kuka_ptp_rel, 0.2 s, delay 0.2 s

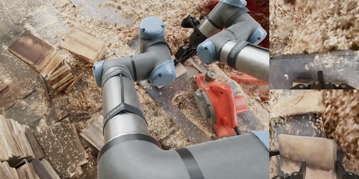R joints -63 -130 -85 -56 125 -1, 610 61 27, -27 51 -82, 38 -73 -57, 53. L joints -83 -111 -108 -57 88 -111, 540 188 20, -9 -4 -99, 88 46 -10, 0. Camera 194 281 811, 37 -3 -93, -9 -100 0

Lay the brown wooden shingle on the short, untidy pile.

R: PTP_REL {A1 -0.02, A2 0.73, A3 0.46, A4 -1.20, A5 0.00, A6 -0.02}
R: GRIP(52.0)
L: PTP_REL {A1 0.00, A2 0.88, A3 0.69, A4 -1.57, A5 0.00, A6 0.00}
